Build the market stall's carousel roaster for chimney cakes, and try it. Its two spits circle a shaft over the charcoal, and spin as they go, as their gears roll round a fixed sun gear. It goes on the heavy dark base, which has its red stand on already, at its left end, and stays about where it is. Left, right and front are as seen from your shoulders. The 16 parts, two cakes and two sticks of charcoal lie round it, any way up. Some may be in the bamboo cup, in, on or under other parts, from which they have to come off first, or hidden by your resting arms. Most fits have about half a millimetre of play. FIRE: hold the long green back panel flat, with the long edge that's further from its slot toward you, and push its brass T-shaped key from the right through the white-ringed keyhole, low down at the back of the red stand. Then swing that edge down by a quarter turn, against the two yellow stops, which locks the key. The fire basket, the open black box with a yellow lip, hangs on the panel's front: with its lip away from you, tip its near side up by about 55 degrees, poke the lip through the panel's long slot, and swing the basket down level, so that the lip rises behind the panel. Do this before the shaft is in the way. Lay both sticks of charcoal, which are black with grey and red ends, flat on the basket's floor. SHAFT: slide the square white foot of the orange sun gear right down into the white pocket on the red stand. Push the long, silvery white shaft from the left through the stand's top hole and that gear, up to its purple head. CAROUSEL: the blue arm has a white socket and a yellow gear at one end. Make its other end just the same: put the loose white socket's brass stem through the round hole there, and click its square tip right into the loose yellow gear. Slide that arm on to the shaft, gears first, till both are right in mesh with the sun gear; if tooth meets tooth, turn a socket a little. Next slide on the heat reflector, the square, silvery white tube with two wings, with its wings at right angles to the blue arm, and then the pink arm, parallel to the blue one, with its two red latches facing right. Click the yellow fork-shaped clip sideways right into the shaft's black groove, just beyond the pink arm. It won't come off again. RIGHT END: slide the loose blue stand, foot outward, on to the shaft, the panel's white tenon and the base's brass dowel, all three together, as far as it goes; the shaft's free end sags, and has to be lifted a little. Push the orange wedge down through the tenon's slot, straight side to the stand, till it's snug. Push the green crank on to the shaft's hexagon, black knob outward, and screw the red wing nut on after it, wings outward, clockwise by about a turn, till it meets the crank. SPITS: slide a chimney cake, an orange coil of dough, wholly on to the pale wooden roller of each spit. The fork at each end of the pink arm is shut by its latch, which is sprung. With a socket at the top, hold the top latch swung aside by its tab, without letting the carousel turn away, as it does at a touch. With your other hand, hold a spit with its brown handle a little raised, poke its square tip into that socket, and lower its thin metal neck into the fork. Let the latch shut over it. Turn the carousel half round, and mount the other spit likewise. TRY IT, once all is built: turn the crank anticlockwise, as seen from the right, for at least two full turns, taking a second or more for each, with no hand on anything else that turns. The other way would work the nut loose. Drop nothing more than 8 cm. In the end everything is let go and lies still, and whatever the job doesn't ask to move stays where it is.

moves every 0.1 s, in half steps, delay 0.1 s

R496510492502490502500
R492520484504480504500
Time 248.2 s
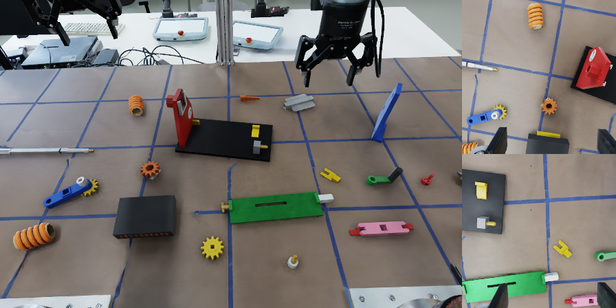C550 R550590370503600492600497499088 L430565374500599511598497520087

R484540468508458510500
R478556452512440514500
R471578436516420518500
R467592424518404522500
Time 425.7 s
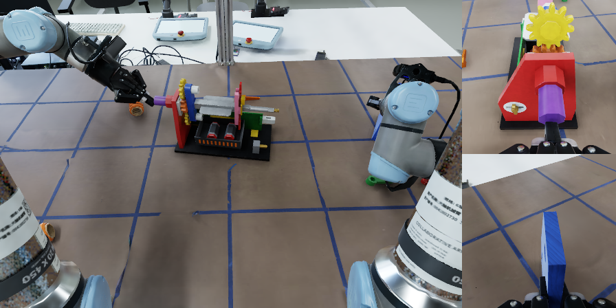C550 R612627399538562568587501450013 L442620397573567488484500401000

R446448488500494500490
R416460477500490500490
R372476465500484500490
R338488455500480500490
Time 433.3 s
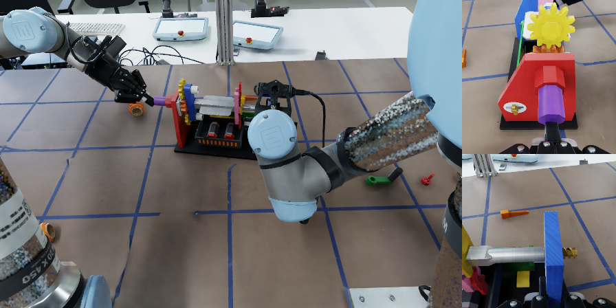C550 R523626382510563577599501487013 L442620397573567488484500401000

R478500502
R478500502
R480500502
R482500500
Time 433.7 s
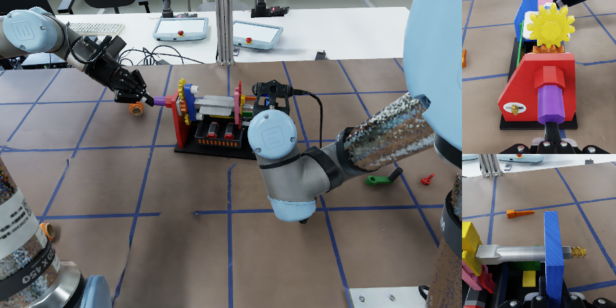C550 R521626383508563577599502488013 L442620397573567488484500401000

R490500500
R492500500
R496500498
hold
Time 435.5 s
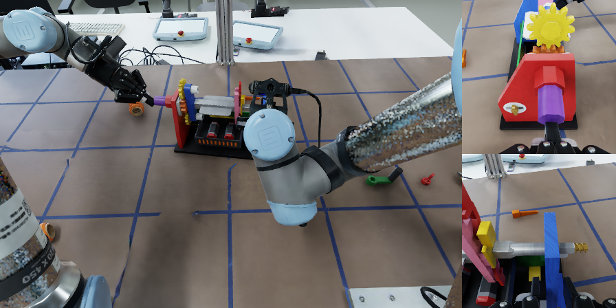C550 R519621378507563577599503489031 L442620397573567488484500401000

R530404478496506502500
R526406500494512506500
R512408540486526512500
R495408574480538520500
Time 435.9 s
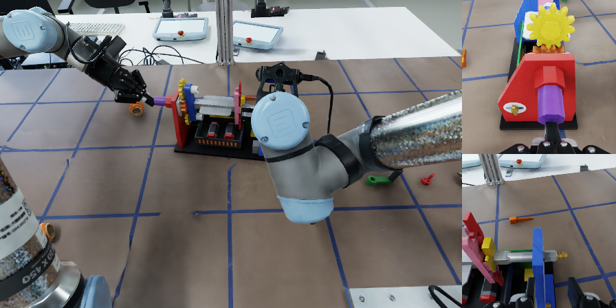C550 R522610375508564576599504487036 L442620397573567488484500401000

R477416614472556526500
R463426644466572532500
R453444668464586532500
R447466684462596532500
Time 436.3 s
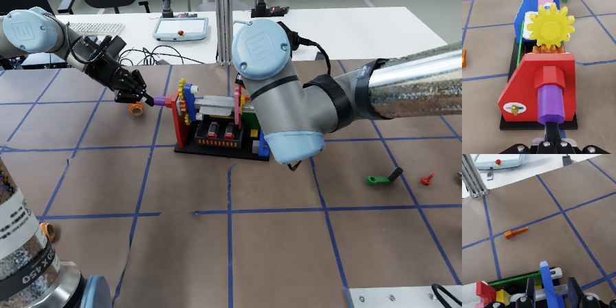C550 R519600387516573566593511466036 L442620397573567488484500401000

R447480682464598526500
R449490676466596522500
R455504656472588516500
R459514640476580512500
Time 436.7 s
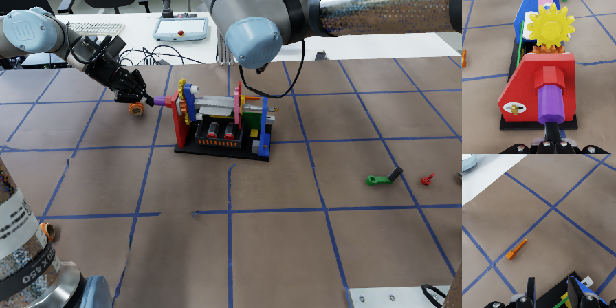C550 R512597409528585545571513431036 L442620397573567488484500401000

R463546624480572508500
R465572616482566506500
R467614606484562504500
R469648600484558502500
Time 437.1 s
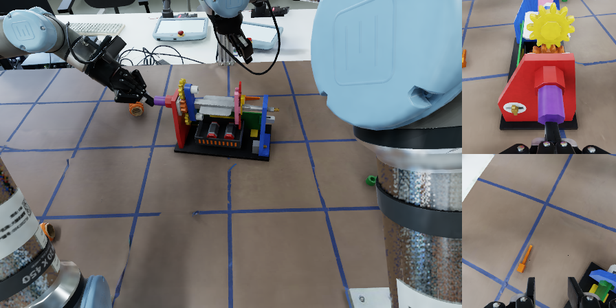C550 R507603427537590525542508410036 L442620397573567488484500401000

R473668590486552500500
R477678580488548498500
R481664566490540498500
R486646556492534498500
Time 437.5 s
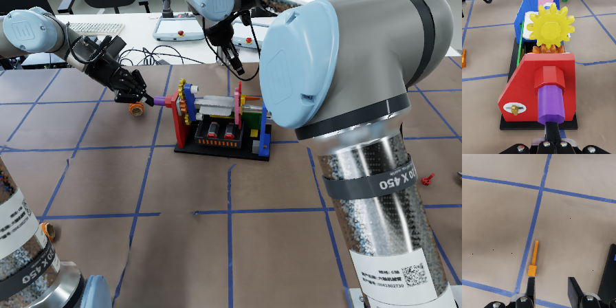C550 R504620436540591513524503403036 L442620397573567488484500401000

R488616542494526498500
R492590532494520498500
R496560520496512500500
R498536512498508500500
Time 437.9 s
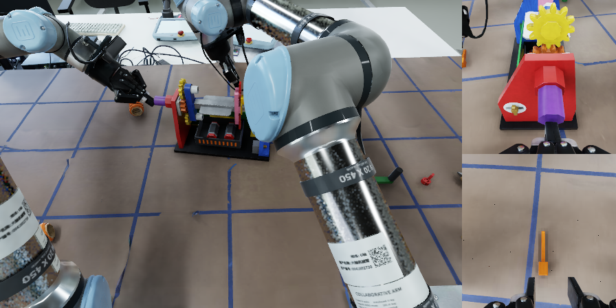C550 R502634442542591506512500401036 L442620397573567488484500401000

R500520506
R500512502
R502506502
R502504500
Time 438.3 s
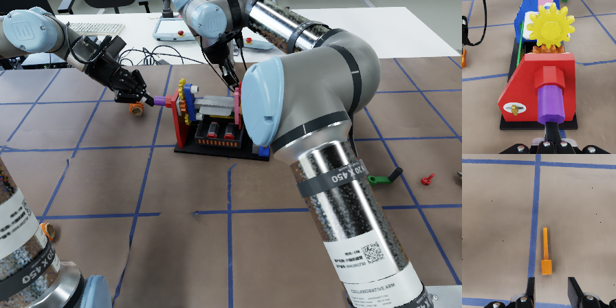C550 R501637443542591504510500400036 L442620397573567488484500401000

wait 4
R504516500
R508530502
R514546502
R518558504
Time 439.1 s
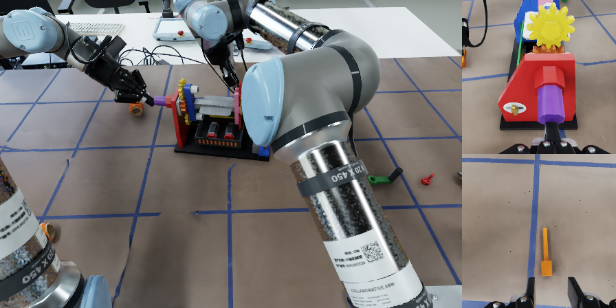C550 R502639443542591504509500400036 L442620397573567488484500401000

R520562504
R522562504
R522554502
R520546502
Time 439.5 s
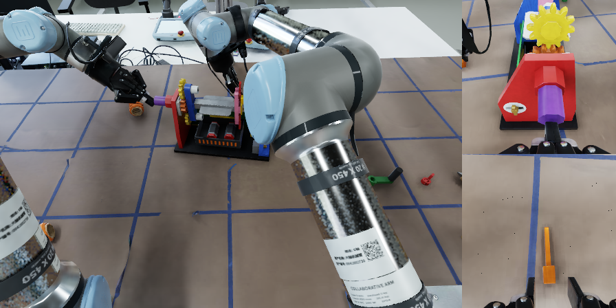C550 R504646444542591504509500400036 L442620397573567488484500401000

R514532502
R510520502
R506510500500498500464
R502504500500498500464
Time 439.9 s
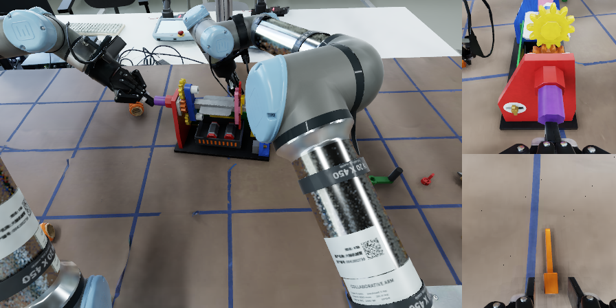C550 R506651444542591504509500400036 L442620397573567488484500401000

R502502500500498500464
hold
R500498502500500500478
R500496502500500500486
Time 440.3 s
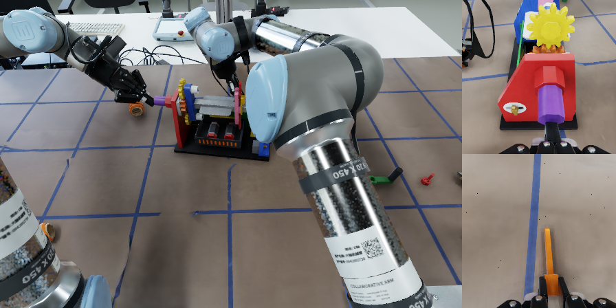C550 R507652444542591504510499401014 L442620397573567488484500401000

R500496500500500500486
R500496500500500500486
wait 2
R498480500
R498460500
R502438498500500504490
R504418494502502508490
R514416474502504526490
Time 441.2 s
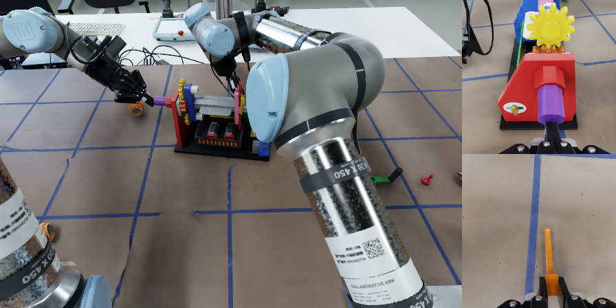C550 R507647444541591504510499401014 L442620397573567488484500401000

R524420456502506544490
R539424428501508568490
R551424408503512588490
R559424390503514604490
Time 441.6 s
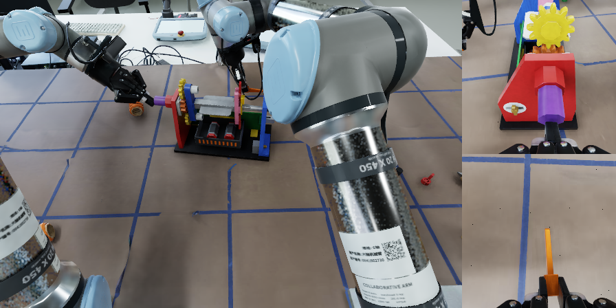C550 R509638439526596503507501400014 L442620397573567488484500401000

R563422380505514612490
R565418375505514618490
R565416373505516620490
R567414373505516620490
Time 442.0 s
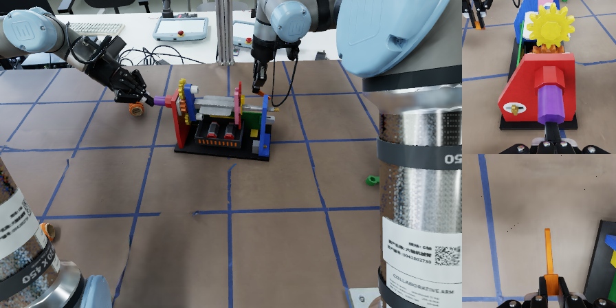C550 R517630426482598503500503400014 L442620397573567488484500401000

R567414375507516620490
R563416382507516612490
R561420392507516606490
R551432408505514592490
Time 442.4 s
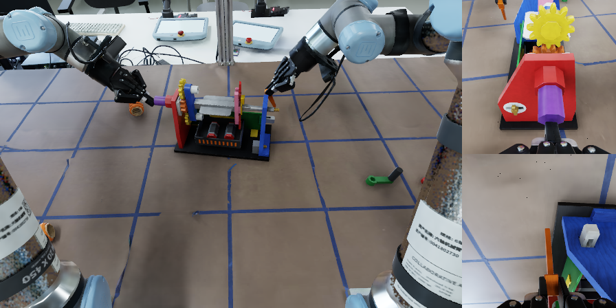C550 R525621410437578507492502400014 L442620397573567488484500401000

R543444422505512580490
R520472444504510560490
R500494462502508542490
R486512478502506526490
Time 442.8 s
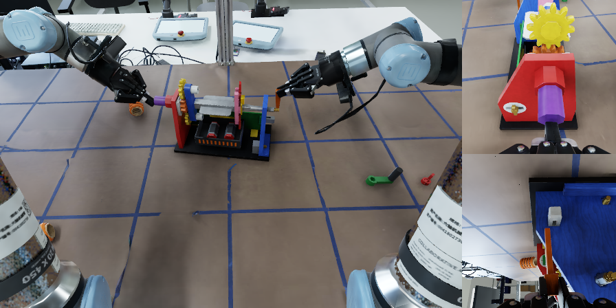C550 R530614401415552511487500401014 L442620397573567488484500401000

R476524490500504516490
R480524496500502508490
R486518498
R490512498
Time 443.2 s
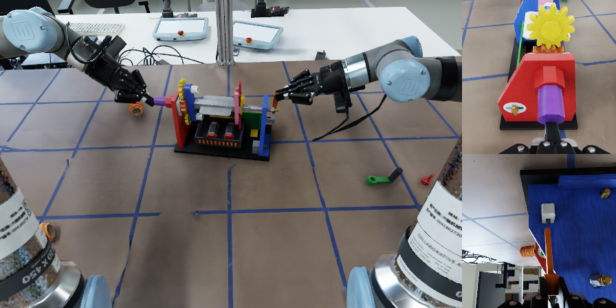C550 R528616399411545513485500401014 L442620397573567488484500401000

R494508498
R496506498
R498504498
R498504498
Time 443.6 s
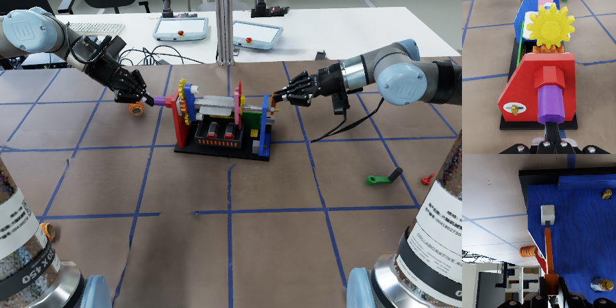C550 R527616399411544513485499401014 L442620397573567488484500401000

hold
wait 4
R494500500500500502490
R486502500500500504490
R488504500
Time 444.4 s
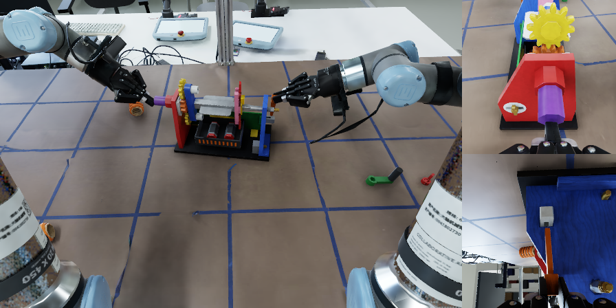C550 R527617399411544513485499401014 L442620397573567488484500401000

R490502500
R494508500
R496512500
R498518500
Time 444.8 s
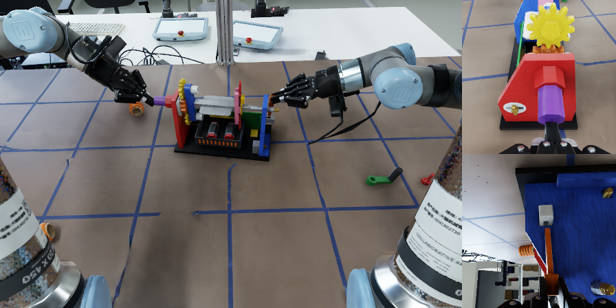C550 R526617399411543513485499401014 L442620397573567488484500401000

R498522500
R498526500
R498530500
R498536500
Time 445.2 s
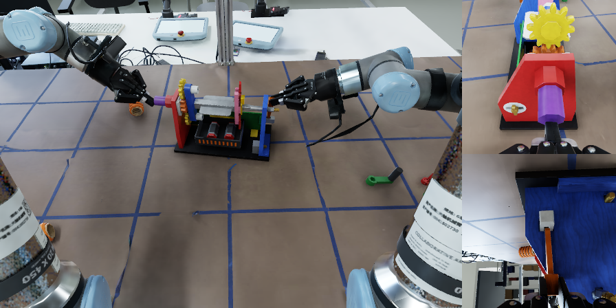C550 R525620399410542513485499401014 L442620397573567488484500401000

R498538500
R498536500
R498534500
R498526500
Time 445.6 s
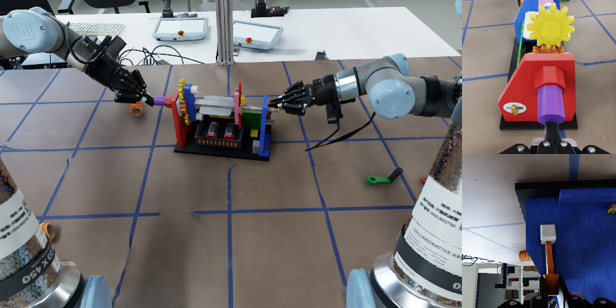C550 R525624399410542513485499401014 L442620397573567488484500401000

R498518500
R500510500
R500506500
hold
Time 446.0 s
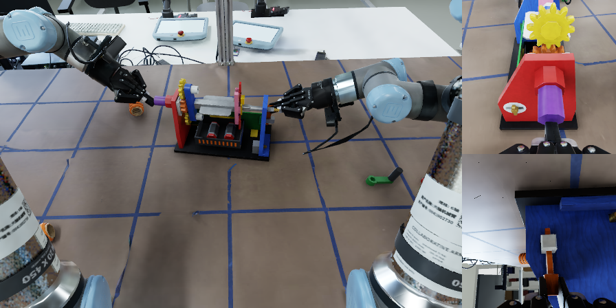C550 R525626399410542513485499401014 L442620397573567488484500401000

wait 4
R500500500
R500502500
R500504500
R500506500
R500508500
R500508500
R498508500
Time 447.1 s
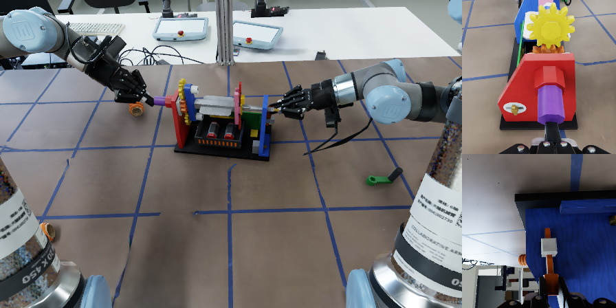C550 R525627399410543513485499401014 L442620397573567488484500401000

R498508500
R498508500
R500508500
R500508500
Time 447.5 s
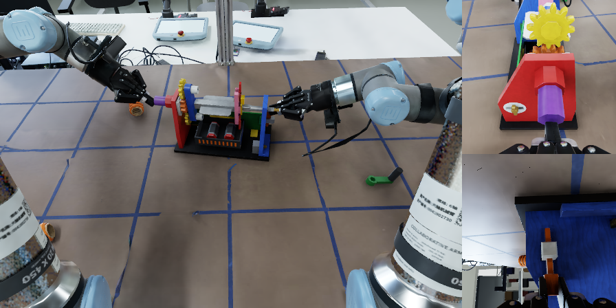C550 R525628399410543513485499401014 L442620397573567488484500401000

R500508500
R500510500
R500500500
R500500500
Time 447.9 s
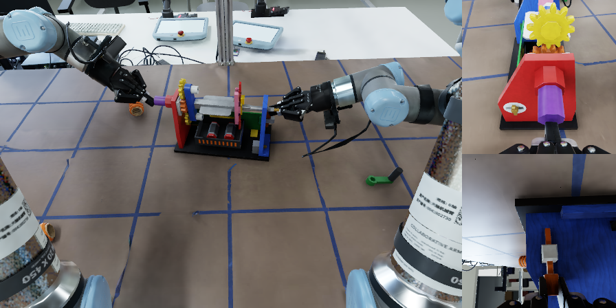C550 R525629399410542513485499401014 L442620397573567488484500401000

R502498500
R502498498
R502500498
R502502500
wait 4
R502502500500500500514 L496498500
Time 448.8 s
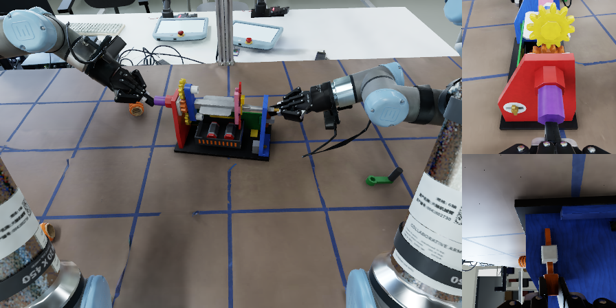C550 R525629399410542513485499401014 L442620397573567488484500401000

R502502500500500500514 L490496502
R502502500500500500514 L486494502
R502502500500500500514 L482492502
R502500500500500500509 L486492502502498500540
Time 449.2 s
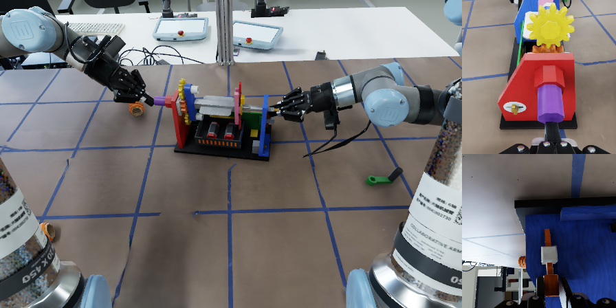C550 R525629399410543513485499401023 L442619397573567488484500401000

L490494502502498500540
R518492498 L494496502502498500540
R536482494 L496496500500500500540
R558472490502498498500 L498498500500500500530
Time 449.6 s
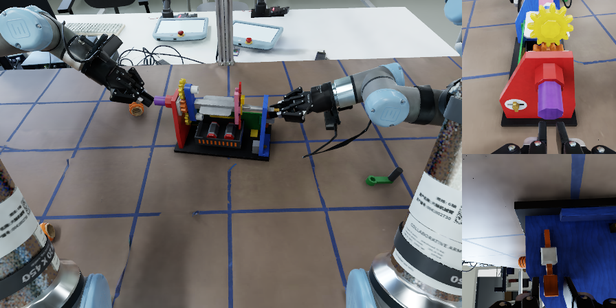C550 R526630399410542513485499401027 L440619398573567489484500401020

R574462487506498498500 L500498500500500500515
R576468483516488490518
R570474477528478482518
R566486467548462470518
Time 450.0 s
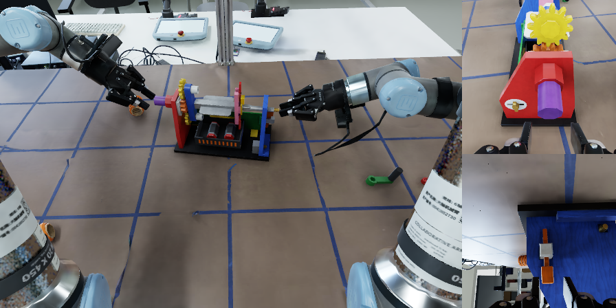C550 R533627397411543512487501401027 L440619398574567489484500401042

R564496457564448459518
R566504449578436451505
R568508445586428445500
R570510441590420443500
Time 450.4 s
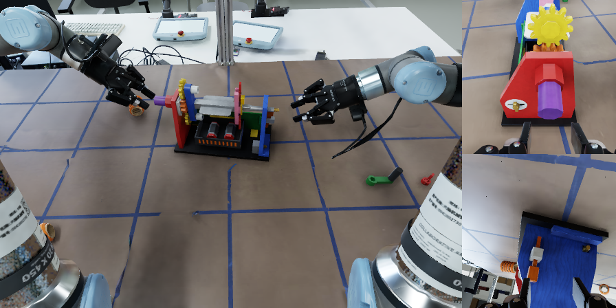C550 R541626392416554508508525404046 L440619398574567489484500401043

R570512439590416443500
R572512439588410443500
R574514439586406443500
R574514439580400445500
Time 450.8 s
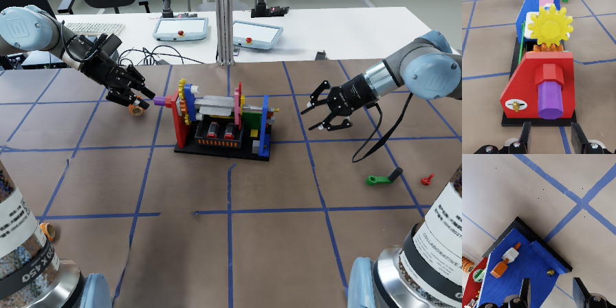C550 R550628385429571505547551428046 L440619398574567489484500401043

R574514439574396445500
R574512439568392445500
R574512439562388444500
R573512437554384444500
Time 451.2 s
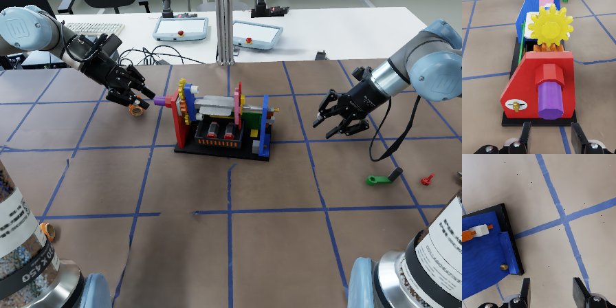C550 R559630377446584503581553473046 L440619398573567489484500401043

R573512437550382444500
R573512437542378446500
R575512437536376448500
R575512437528374450500
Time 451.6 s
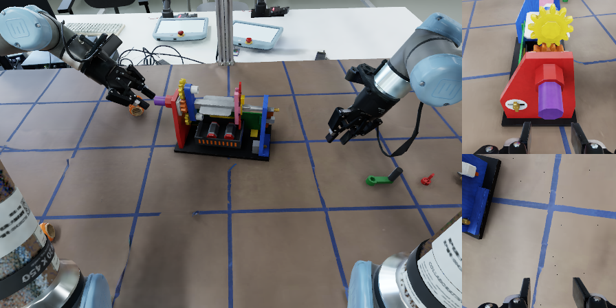C550 R567632369466594501591533526046 L440619398573567489484500401043

R574510439522372450500
R572510439514372450500
R572510439508370450500
R570508441504372452500
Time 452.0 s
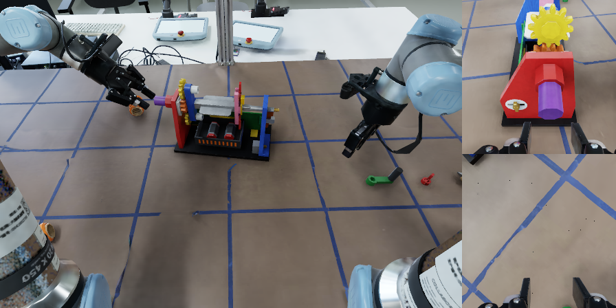C550 R576634361487599498568510572046 L440619398573567489484500401043

R568508443500374452500
R560506450498388458500
R552506456496402462500
R540504466498424470500
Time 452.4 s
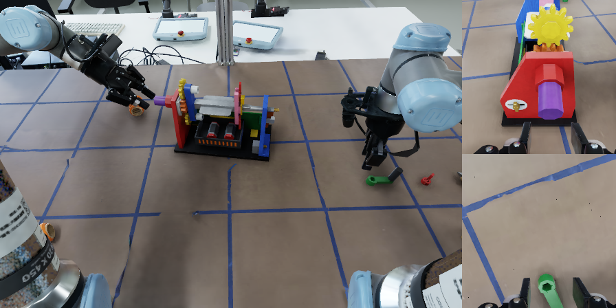C550 R584635354508600498524500597046 L440619398573567489484500401043

R530502474498442476500
R520500484500462484500
R512498490500476490500
R506498496500488494500
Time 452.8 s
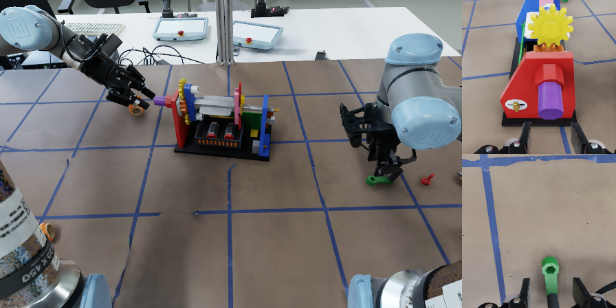C550 R589636351519598500498501600046 L440619398573567489484500401043

R502498500500494498500
R500498500
hold
hold
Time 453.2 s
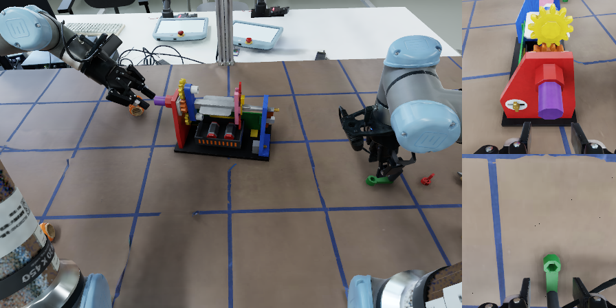C550 R589636350520598500494501600046 L440619398573567489484500401043

R504514504 L508500498
R508532508502500498500 L516498498502500500500
R512554510 L528496496
R516572510502500498500 L536492496506500498500
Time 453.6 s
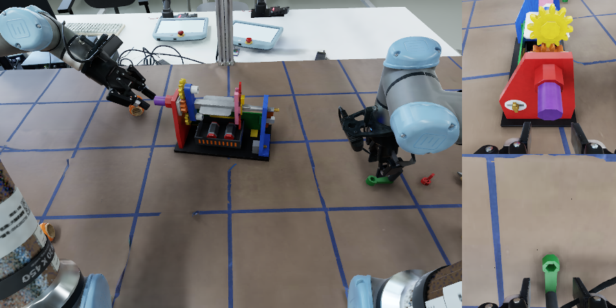C550 R589637351521598501493500600046 L441619397574567489484500401043

R518576508 L540490494506500498500
R518576506 L542490494506500498500
R516566504 L538490494
R512558502 L534492496504500498500
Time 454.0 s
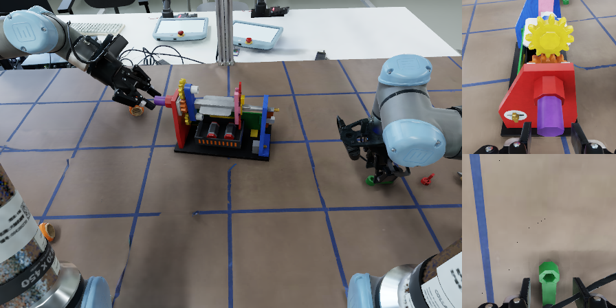C550 R591645352521598502493499600046 L445618397574566490484502401043

R508542500 L524492498
R506528500 L516494498
R504516500500500500460 L508496500502500500460
R502508498500500500460 L504496500502500500460
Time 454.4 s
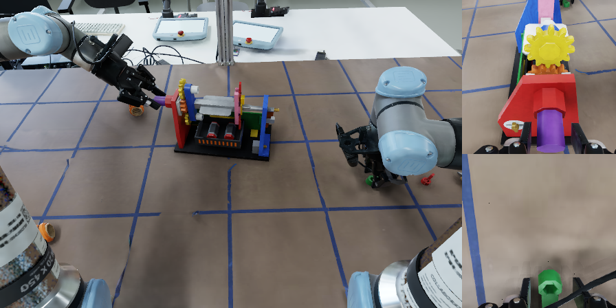C550 R592651352521598502493499600046 L449618396574566490484503401043

R502504498500500500460 L502496500502500500460
L502496500
R500502500500500500468 L502496500502500500470
R500502500500500502476 L502498500500500500473
